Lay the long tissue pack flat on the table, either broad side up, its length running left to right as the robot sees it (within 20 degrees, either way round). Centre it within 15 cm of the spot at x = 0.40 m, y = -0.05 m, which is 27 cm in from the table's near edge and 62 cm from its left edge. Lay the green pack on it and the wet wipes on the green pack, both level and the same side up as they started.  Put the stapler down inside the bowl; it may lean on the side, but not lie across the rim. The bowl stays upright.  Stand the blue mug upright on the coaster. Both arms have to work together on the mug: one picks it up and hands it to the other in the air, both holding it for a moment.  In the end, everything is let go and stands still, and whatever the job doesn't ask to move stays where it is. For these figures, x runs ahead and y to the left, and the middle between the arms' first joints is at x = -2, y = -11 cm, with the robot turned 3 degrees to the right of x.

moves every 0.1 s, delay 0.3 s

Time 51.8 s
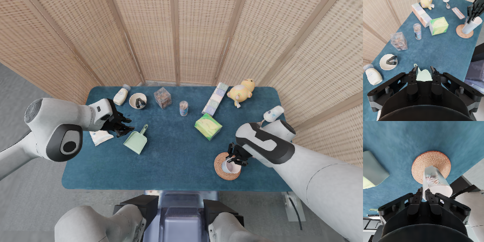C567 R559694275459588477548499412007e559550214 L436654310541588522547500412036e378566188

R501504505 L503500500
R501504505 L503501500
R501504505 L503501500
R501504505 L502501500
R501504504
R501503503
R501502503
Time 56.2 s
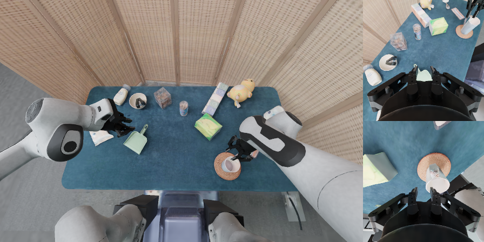C567 R560682284460589479549501413043e558549210 L437654311541588522547500412036e378566188

R499505543503492494500
R500509546503492494505
R501511549503492493505
R502511548504492493500
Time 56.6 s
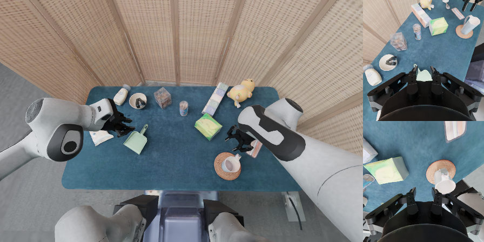C567 R559678295465592481554504416047e558550213 L437654311541588522547500412036e378566188

R502512551505491493505
R502512553505491493505
R502512550505491494500
R502513552505491494500
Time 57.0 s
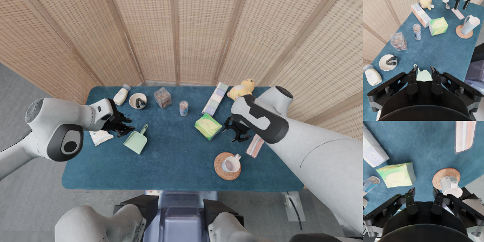C567 R558680308470594482559503420053e556553223 L437654311541588522547500412036e378566188

R502514553506491494500
R502513551506490494500
R502514552506490494509
R502513554506490493509
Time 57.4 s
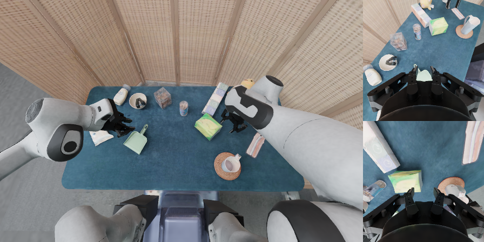C567 R558681319475595483564503423057e555556231 L437654310541588522547500412036e378566188

R502513552506490494507
R502513554506490494505
R502513555506490494505
R502513553506490494500
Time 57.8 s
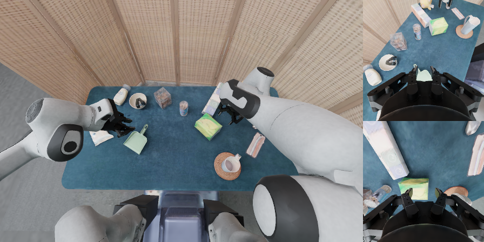C567 R558684334481597486569503428066e554562241 L437654310541588522547500412036e378566188

R502513554506490494500
R502513555506489493500
R502512553506490494500
R501512554506490494509
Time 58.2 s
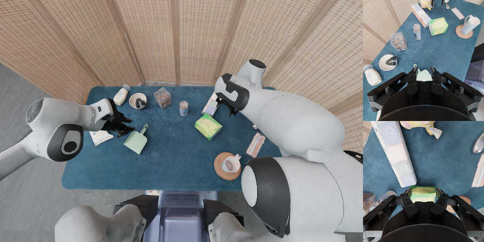C567 R557687348486598489574503433071e553569249 L437654310541588522547500412036e378566188

R501512555506489494509
R501511552505490494507
R501511548505490494500
R500509542504491495500
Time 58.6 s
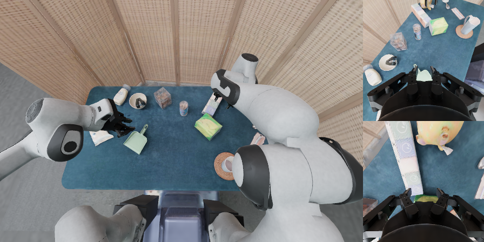C567 R557689361491599493579503438080e552577257 L437654310541588522547500412036e378566188

R500508536503492496500
R501506530502493496500
R501504525502494496500
R501503521502494497506
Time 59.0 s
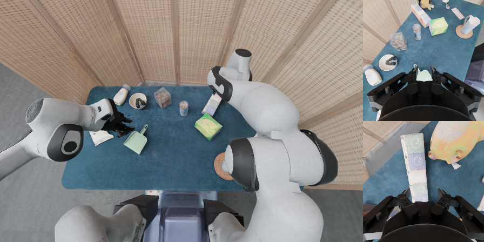C567 R557692373495600497582502443080e552585263 L437654310541588522547500412036e378566188

R501502518501494497506
R501502516501494497506
R501502516501495497500
R501502515502495497500
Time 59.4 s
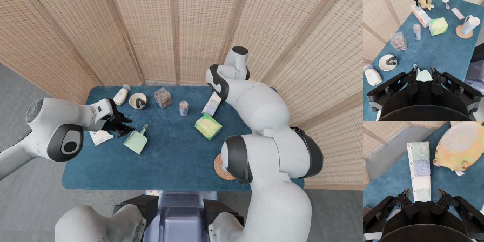C567 R557693378497600498583501445084e551590266 L437654310541588522547500412036e378566188

R501502514502495498500
R501502510501495498500
R501501508501496498500
R502500505500496498500
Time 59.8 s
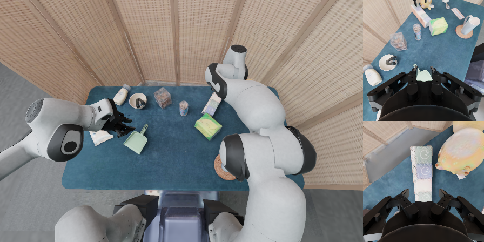C567 R557693381498600499584501446085e551593267 L437654310541588522547500412036e378566188

R502500504500496498500
R502500504501496498500
R502500504501496498500
R502500503501496498500
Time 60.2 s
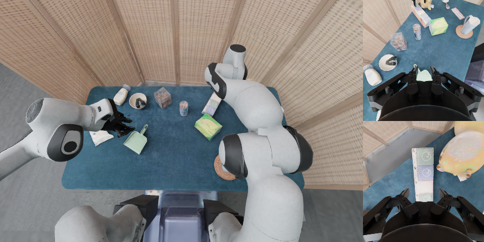C567 R557694382498600499585501447085e551595268 L437654310541588522547500412036e378566188

R502500504501497498500
R502500504501497498500
R502500504501497499500
R502500503501497499500
R502500503501497498500
R502500503501497498500
R502500503501497499500
R502500503501497499500
R502500503501497498500
R502500503501497498500
R502500503501497499500
R502500503501497499500
R502500503501497498500
R502500503501497498500
R502500503501497499500
R502500503501497499500
R501500503501497499500
R502500503501497499500
R503505508501497499500
R505511513501496499500
R504515511501497499500
R503518508501497499500
R502519504501497499500
R501517503501497499500
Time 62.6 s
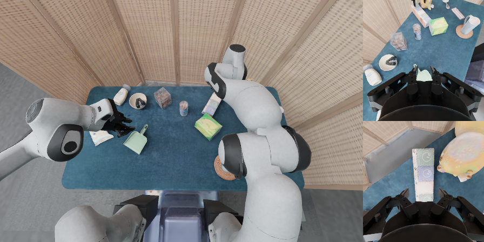C567 R557695383499600499585501447085e551597269 L437654310541588522547500412036e378566188

R499520503502497499500
R498523503503497499500
R498518503503497499500
R498519501503497499500
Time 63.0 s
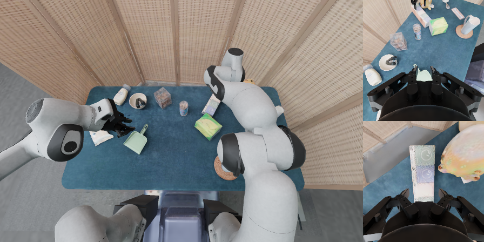C567 R557701382499600497585499447085e551600270 L437654310541588522547500412036e378566188

R498517500503497499500
R498516499503497499500
R498514499502497499500
R498513499502497499500
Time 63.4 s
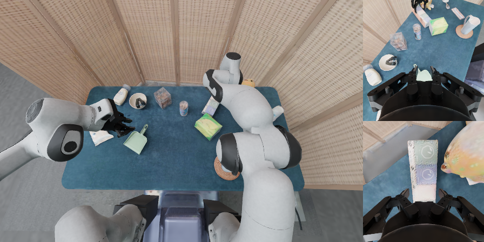C567 R557706382499600498585499447085e551602271 L437654310541588522547500412036e378566188

R499511499503497499500
R499511500503497499500
R499511499503497499500
R499510499502497499500
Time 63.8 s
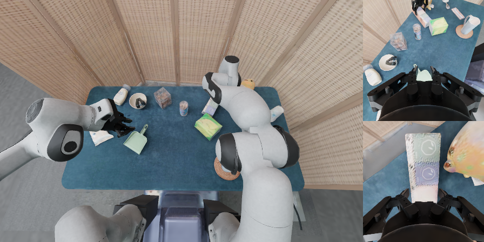C567 R556711381499600497585500448085e551604272 L437654310541588522547500412036e378566188

R499507500502497499500
R499504501503497499500
R500502502503497499500
R500501502503497499500
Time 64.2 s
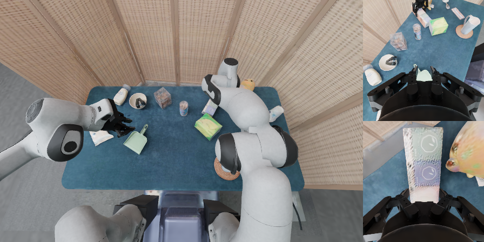C567 R556713381499600497585499448085e551604272 L437654310541588522547500412036e378566188

R500501501503497499500
R500501501503497499500
R500501501502497499460
R500501500502497499460
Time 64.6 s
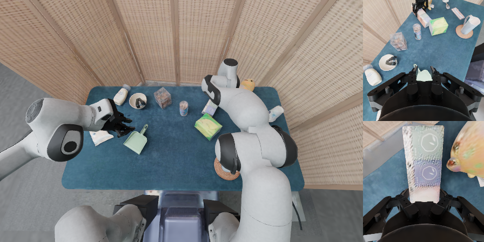C567 R556713381499600498585500448085e551605272 L437654310541588522547500412036e378566188

R500501500502497499460
R500501500502497499460
R500501500502497499460
R500502500502497499460
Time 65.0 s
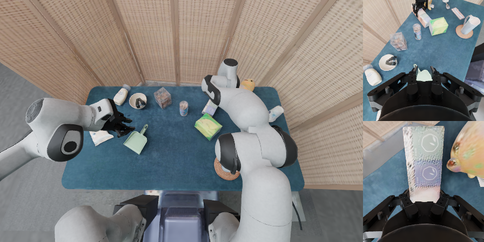C567 R556713381499600498585500448067e551605272 L437654310541588522547500412036e378566188

R500502500502497499460
R500502500502498499460
R501502499
R501502499
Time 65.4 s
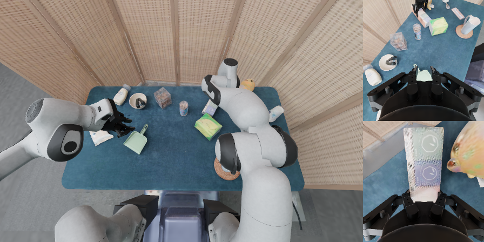C567 R556713381499600498585500448064e551604272 L437654310541588522547500412036e378566188

R501502499
R501502499
R499491504
R496481509
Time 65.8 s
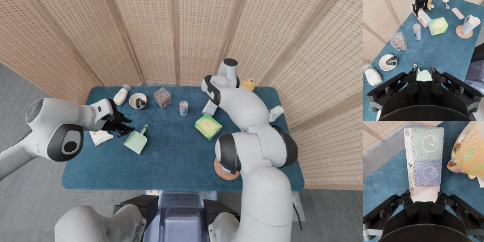C567 R555713381499600499586500449065e551604272 L437654310541588522547500412036e378566188

R494462512
R493444514
R493427512
R494418508499502500490
R489418496499506500490
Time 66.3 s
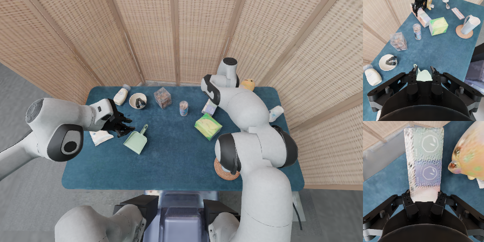C567 R555710383500600500586500450065e551603271 L437654310541588522547500412036e378566188

R484423485498511499490
R478440471498513499490
R474456460497513499490
R475468454497512499490
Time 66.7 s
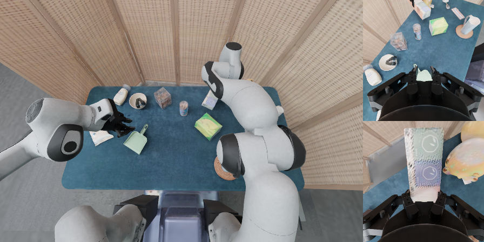C567 R552688387499600502585502448065e550595268 L437654310541588522547500412036e378566188

R477477449497512499490
R479480448498512498490
R481481450499512498490
R480482449500512498490
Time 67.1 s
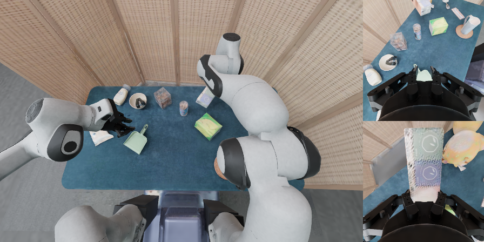C567 R543678378498600500580501439065e547584262 L437654310541588522547500412036e378566188

R479482449501513499490
R480482450501512499490
R480482450501512499490
R481482450501513499490
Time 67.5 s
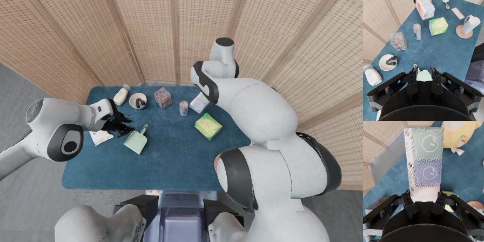C567 R535676366499600499574500432065e544574254 L437654310541588522547500412036e378566188

R481482453501513499490
R481482453501513499490
R480482453501512499490
R481483455501512499490
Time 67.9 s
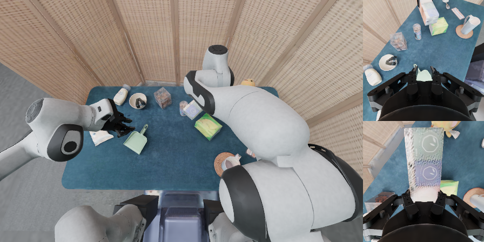C567 R527674354499600499567500425065e542566245 L437654310541588522547500412036e378566188

R480483455502512499490
R479483455502513499490
R479483457502512499490
R478482456502512500490
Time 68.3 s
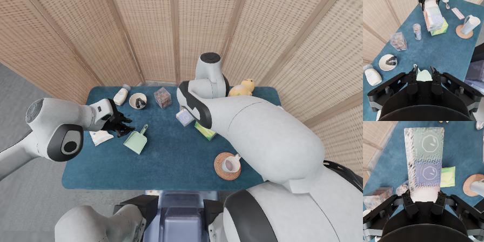C567 R520672342500600498559499420065e542560236 L437654310541588522547500412036e378566188

R478482456502513500490
R478482458502512500490
R478483457502512500490
R477483457502512500490
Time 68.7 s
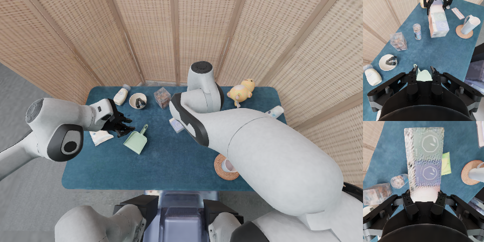C567 R512670330500600498551498414065e542556228 L437654310541588522547500412036e378566188

R478483459502512500490
R477487459502513500490
R477491459502513500490
R478494461502512501490
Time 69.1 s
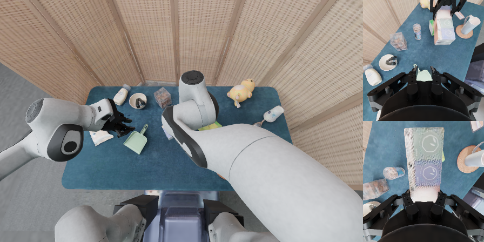C567 R504668318501600498543498410065e543552220 L437654310541588522547500412036e378566188

R480504464502512501490
R482513467502513501490
R484518471502513500490
R486526476502513500490
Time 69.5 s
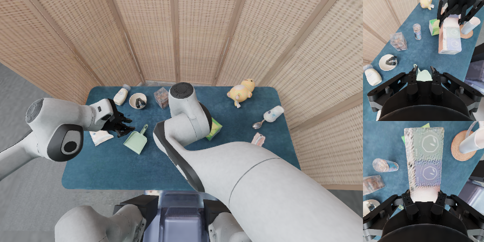C567 R497669306501600498535498406065e543551214 L437654310541588522547500412036e378566188

R488531481502513500490
R490533486502512501490
R491538491501512500490
R492541495501513500490
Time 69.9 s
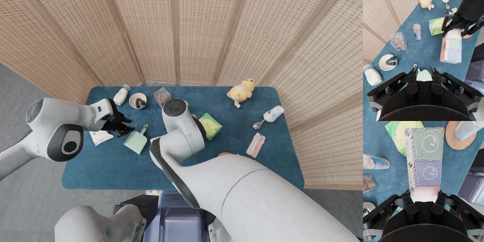C567 R492677297501600499525499403065e542551213 L437654310541588522547500412036e378566188

R492541498501512500490
R492543501501512500490
R493542503501512500490
R493539504501512500490
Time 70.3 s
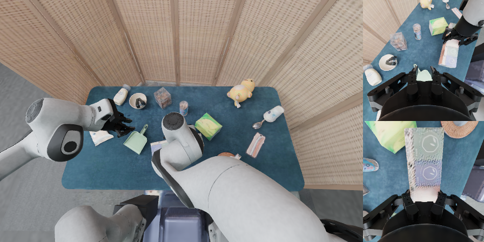C567 R491688293500600499517499401065e539552217 L437654310541588522547500412036e378566188

R494528505501509500490
R495523506501508500490
R495518508501507500490
R495515509501507500490
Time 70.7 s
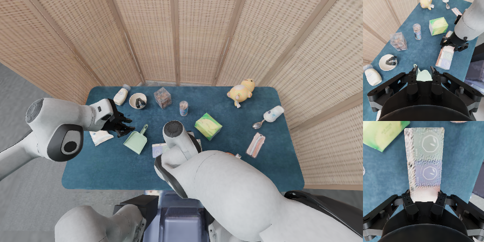C567 R490703291500600499507499400065e534556225 L437654310541588522547500412036e378566188

R495513509501506500490
R495511510501506500490
R495508511501505500490
R495507511501505500490
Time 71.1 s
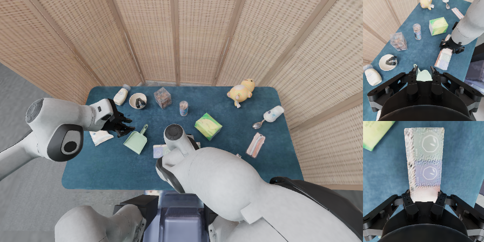C567 R490709290500600499504499400065e532559229 L437654310541588522547500412036e378566188

R495507512501504500490
R494507512501504500490
R495506512501504500490
R495504512501504500490
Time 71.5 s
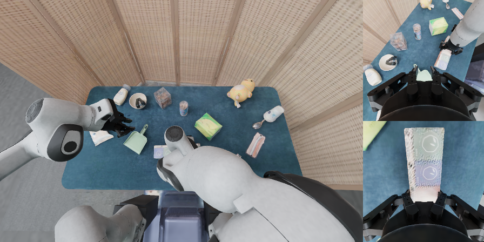C567 R490711290500600499503499400065e530560231 L437654310541588522547500412036e378566188

R495503512501504500490
R495503511501504499490
R495502511501504499490
R496502511501504499490
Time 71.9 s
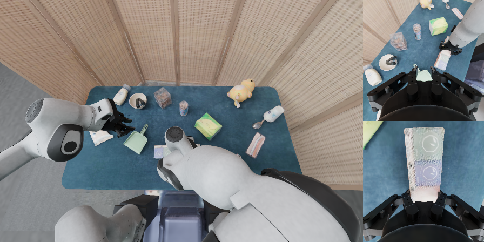C567 R490712290500600499503499400065e530561232 L437654310541588522547500412036e378566188

R496502511501503499490
R497502511501503499490
R497502511501503499490
R497502511501503499490
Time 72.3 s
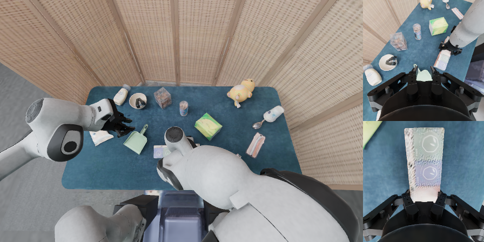C567 R490712290499600499502499400065e530561232 L437654310541588522547500412036e378566188

R497502511501503499490
R497502511501503499490
R497502510500503499490
R498502508
R500502504
R501501502
R502501500
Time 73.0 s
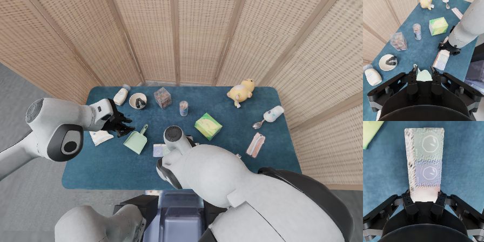C567 R489713293500600501501501400065e529561233 L437654310541588522547500412036e378566188

R502501500
R502501500
R502501500
R502501500
R502501499
R502501499
R502501499
R502501499
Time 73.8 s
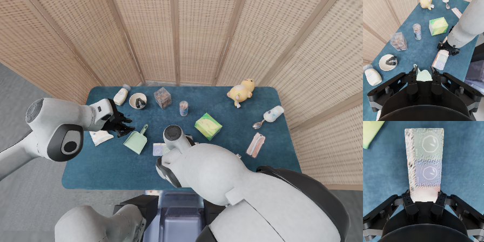C567 R488713293500600500500500400065e528562233 L437654310541588522547500412036e378566188

R502501499
R502501499500501500521
R502501499500500500521
R501501499500500500521
R500500500500500500516
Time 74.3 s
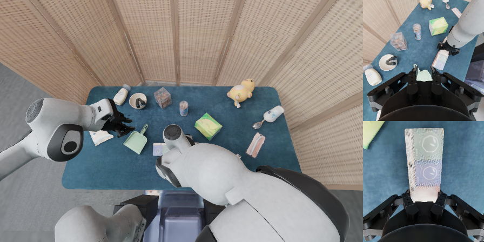C567 R488713293500600500500500400065e528562233 L437654310541588522547500412036e378566188

R498498500500499501507
R497496500
R497495499
R497495499
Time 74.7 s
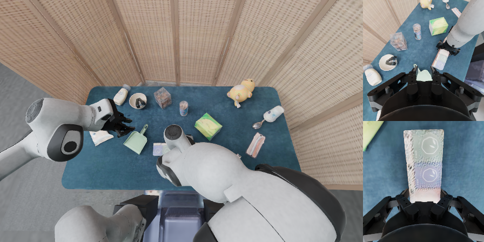C567 R490714293501600499499499400085e528562234 L437654310541588522547500412036e378566188

R497495499
R497495499
R497495499
R497495499
R497495499
R498496498
R498496498
R499496498
R500496498
R500496499
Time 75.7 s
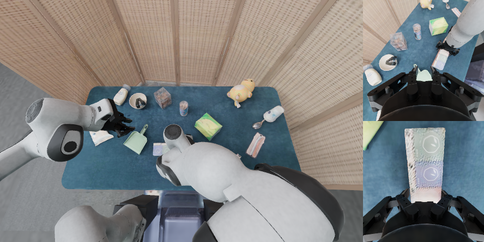C567 R489714294501600500499500400085e528563234 L437654310541588522547500412036e378566188

R500496499
R500496499
R500496498
R500496498
R501496498
R501497498
R501497498
R501497498
R501497498
R501497498
R502497498
R502498498
R503499498
R503499497
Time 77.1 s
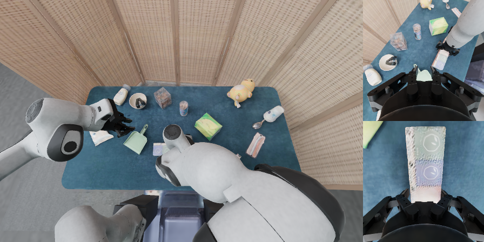C567 R488713294500600500500500400085e528562234 L437654310541588522547500412036e378566188

R502500497
R502500496
R502500496
R502500497
R502500497
R503490497 L510504504500504500500
R503481497 L519507508500508501500
R507473498500503501500 L532513513500514502500
R512467499501505502500 L540517519500517503500
R514471498501506502500 L537516522501516503500
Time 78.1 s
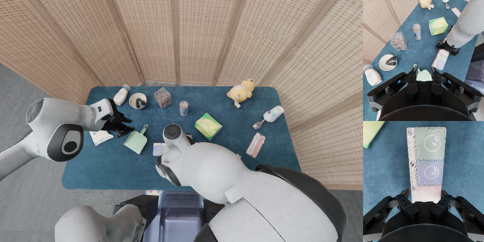C567 R488712294500600500500500400085e529561232 L438655310541589521545500411036e378566191

R521474498501507503495 L537516524501516503500
R527477499501509504495 L536516526501517503500
R529481499501509504500 L534516525501516503500
R534483500501511505500 L536517526501517503506
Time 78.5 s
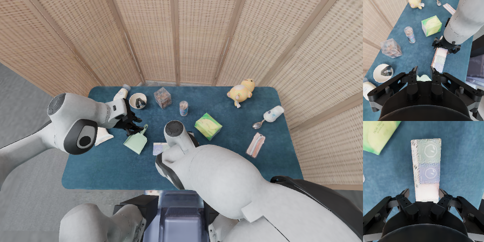C567 R490703296498600502495502400084e533558228 L450659313542590515530502405036e379564202

R537484502502512506500 L538518526501518503506
R536486502503512506500 L536517525501517503500
R538487504504512506492 L538517525501517503500
R539488505504512506492 L539517526501518504500
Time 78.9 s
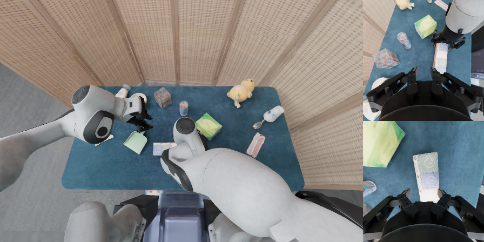C567 R499698297494600502485501401080e538554223 L461664318541591508513503401042e384563217

R537490505504512506494 L536516524501517503500
R539490507504512506500 L537517524500518504500
R540490508505513506500 L537517523500518504500
R538491508505512505500 L534518521499518504500
